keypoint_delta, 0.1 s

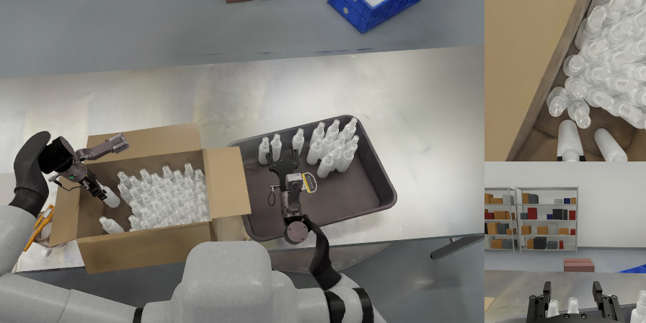R 105 977 517, -12 -15 98, 99 0 12, 55. L -445 1027 412, 8 99 6, 56 0 -83, 22. Camera 1206, -1 90 44, 100 1 0

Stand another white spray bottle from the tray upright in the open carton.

R519525485557522522565523483 L502525504487500515512500479
